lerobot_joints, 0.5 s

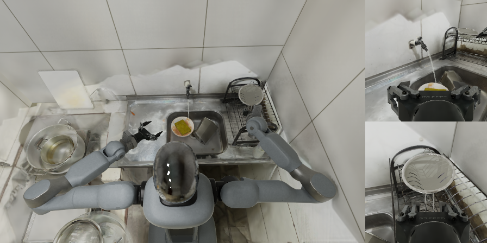R joints 63 0 -97 122 119 -28 53, 527 -444 324, 77 -21 -60, -26 -97 1, 43. L joints -41 5 100 -133 -73 5 2, 440 128 296, 67 -67 -31, -71 -71 0, 101. Camera -193 -18 1344, 53 -1 -85, -3 -100 -1
{"right_j1.pos": 63.1, "right_j2.pos": -0.2, "right_j3.pos": -97.3, "right_j4.pos": 122.1, "right_j5.pos": 118.7, "right_j6.pos": -27.6, "right_j7.pos": 53.2, "right_grip.pos": 43, "left_j1.pos": -41.3, "left_j2.pos": 4.9, "left_j3.pos": 100.3, "left_j4.pos": -132.7, "left_j5.pos": -73.4, "left_j6.pos": 5.1, "left_j7.pos": 2.0, "left_grip.pos": 99}

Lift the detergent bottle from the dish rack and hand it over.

{"right_j1.pos": 64.7, "right_j2.pos": -4.6, "right_j3.pos": -95.4, "right_j4.pos": 124.8, "right_j5.pos": 115.9, "right_j6.pos": -30.5, "right_j7.pos": 51.6, "right_grip.pos": 43, "left_j1.pos": -41.3, "left_j2.pos": 4.9, "left_j3.pos": 100.3, "left_j4.pos": -132.7, "left_j5.pos": -73.4, "left_j6.pos": 5.1, "left_j7.pos": 2.0, "left_grip.pos": 99}
